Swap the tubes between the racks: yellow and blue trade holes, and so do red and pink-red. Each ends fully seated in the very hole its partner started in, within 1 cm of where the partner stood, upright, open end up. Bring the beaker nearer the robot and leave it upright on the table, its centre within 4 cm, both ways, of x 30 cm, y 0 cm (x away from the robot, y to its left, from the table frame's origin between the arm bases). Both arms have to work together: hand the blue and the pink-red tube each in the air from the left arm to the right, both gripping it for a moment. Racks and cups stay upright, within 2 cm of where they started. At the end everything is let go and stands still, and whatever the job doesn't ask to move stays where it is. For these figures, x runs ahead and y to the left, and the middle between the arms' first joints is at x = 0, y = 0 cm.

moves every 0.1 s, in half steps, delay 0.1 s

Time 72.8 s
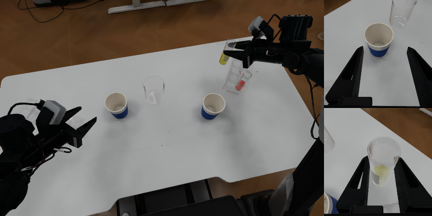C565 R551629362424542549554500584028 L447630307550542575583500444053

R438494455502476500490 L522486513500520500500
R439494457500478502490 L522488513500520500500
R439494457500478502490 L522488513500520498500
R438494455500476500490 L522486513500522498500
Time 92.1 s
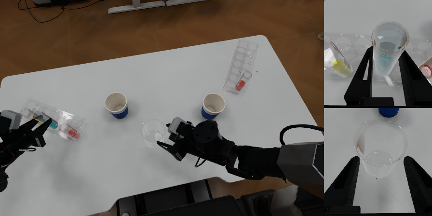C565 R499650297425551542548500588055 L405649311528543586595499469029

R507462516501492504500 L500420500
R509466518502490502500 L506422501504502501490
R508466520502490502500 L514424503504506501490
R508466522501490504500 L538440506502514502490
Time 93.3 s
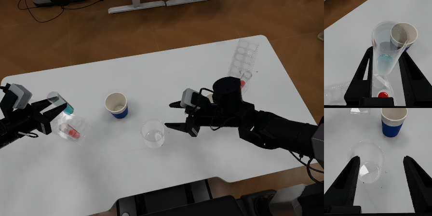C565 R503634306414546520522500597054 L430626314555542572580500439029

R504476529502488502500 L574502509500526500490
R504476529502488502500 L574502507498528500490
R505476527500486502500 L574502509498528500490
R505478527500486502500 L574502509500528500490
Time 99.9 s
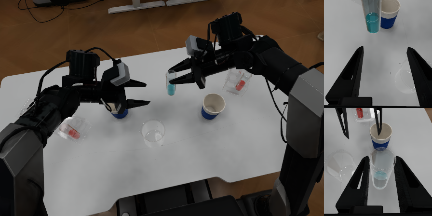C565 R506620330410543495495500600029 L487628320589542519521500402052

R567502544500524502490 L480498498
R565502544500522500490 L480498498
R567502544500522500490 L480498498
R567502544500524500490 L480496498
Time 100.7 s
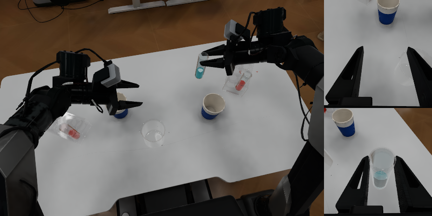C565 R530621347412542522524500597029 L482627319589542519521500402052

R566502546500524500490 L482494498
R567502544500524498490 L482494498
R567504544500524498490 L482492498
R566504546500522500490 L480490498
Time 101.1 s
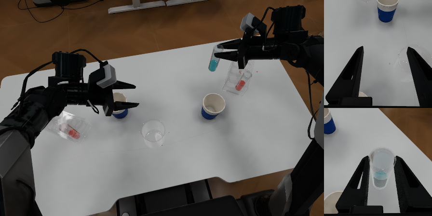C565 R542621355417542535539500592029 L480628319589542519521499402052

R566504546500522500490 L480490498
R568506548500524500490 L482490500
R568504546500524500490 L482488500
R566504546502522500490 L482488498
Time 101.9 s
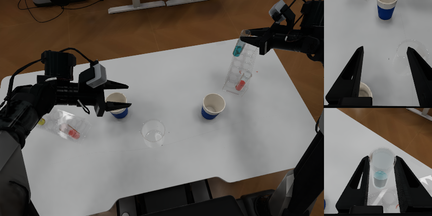C565 R567623372430542558564500577029 L475625317589542519521499402052

R567506544500524500490 L482488500
R565506544502522498490 L482488498
R541504529502514498490 L487492502
R536510524500512500490 L489492502
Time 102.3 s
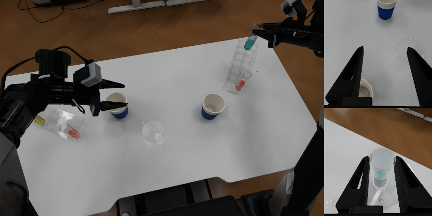C565 R579624381440542568575500566029 L473624317589542519521500402052

R538512524500512500490 L490492500
R540512526500512500490 L488492500
R529510518500508500490 L490494500
R518514512500506500490 L491494502
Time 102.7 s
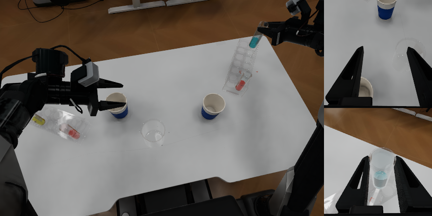C565 R585626385445542572579500561029 L472623317589542519521500402052

R513518507 L491494502
R511520506 L491494502
R511518504500504500490 L491498502
R511514504 L492498500
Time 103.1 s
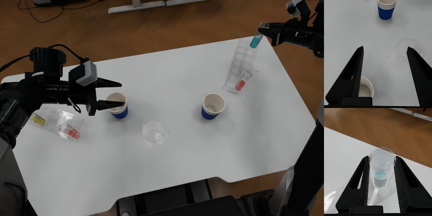C565 R586628386446542573581499559029 L471622317589542519521500402052

R510518502 L492498500
R509516504498504500490 L491498502
R509516504 L491496502
R507510504 L493498503
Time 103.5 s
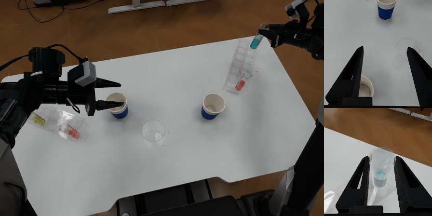C565 R588631387448542574581499558029 L470622316589542519521500402052

R506506501 L495498503
R504502501 L496500501
L496500501
L496500501
hold
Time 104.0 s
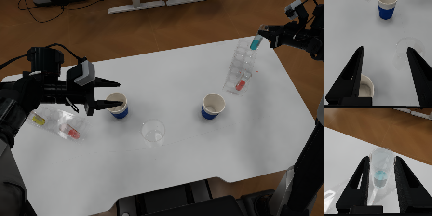C565 R588632387448542574582500558029 L470621317589542520522500402052

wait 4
R502510500
R504520501
R504532499
R504538499
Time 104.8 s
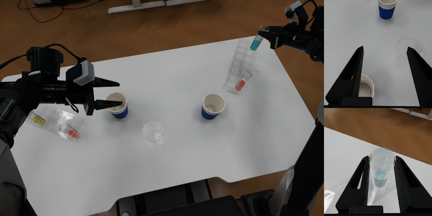C565 R589634388448542575582499557029 L470621317589542520522500402052

R502542498
R500546500
R498548498
R498548498
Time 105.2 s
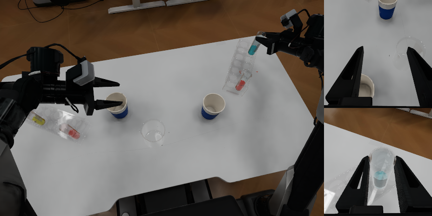C565 R589641388448542575582499557029 L470621317589542520522500402052

R498546500
R498542500
R496532499
R496526497
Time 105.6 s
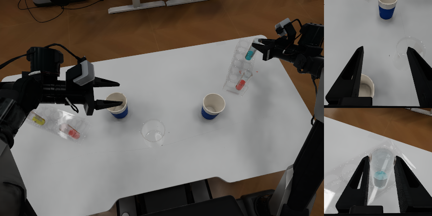C565 R590649388448542575582500557029 L470621317589542520522500402052

R496514499500500500526
R498504500500500500526
R498500500500500500521
hold
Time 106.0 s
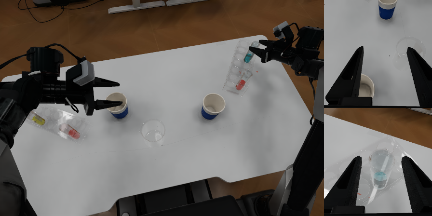C565 R590651388449542575582499557051 L470621317589542520522500402052

hold
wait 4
R507484487
R515466476
R522452470
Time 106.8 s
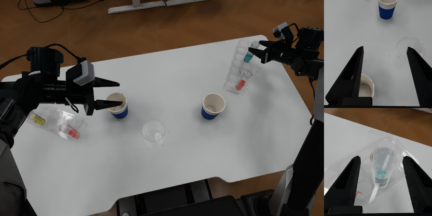C565 R590651387449543574582501557053 L470621317589542520522500402052

R527444467
R527452465
R528458463
R530462463
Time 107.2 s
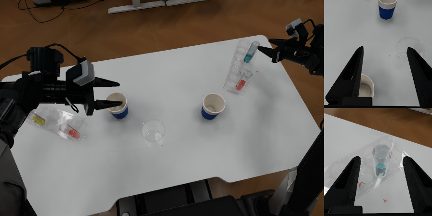C565 R594642380449542574582500557053 L470621317589542520522500402052

R530462461
R519476475
R508488489
R501498496
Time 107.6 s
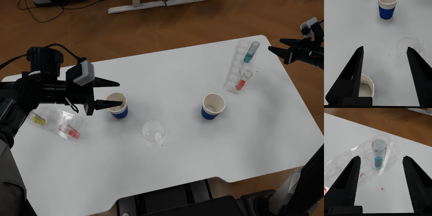C565 R599636375449542575583499556053 L470621317589542520522500402052

hold
hold
hold
hold
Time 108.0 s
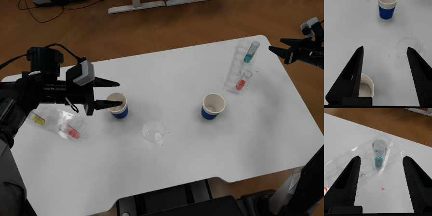C565 R599636374449542575583499556053 L470621317589542520522500402052

hold
hold
hold
hold
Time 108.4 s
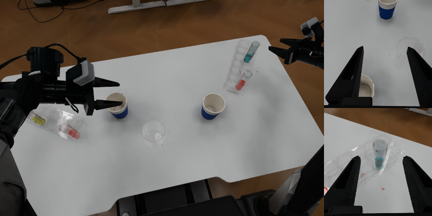C565 R599636374449542575582499557053 L470621317589542520522500402052

hold
hold
hold
hold
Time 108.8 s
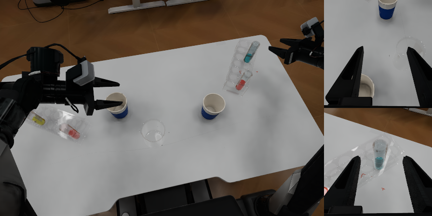C565 R599636374449542575582499557053 L470621317589542520522500402052

hold
hold
hold
hold
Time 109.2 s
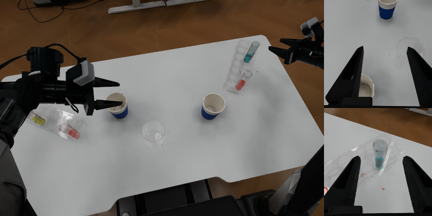C565 R599636374449542575582499557053 L470621317589542520522500402052

done
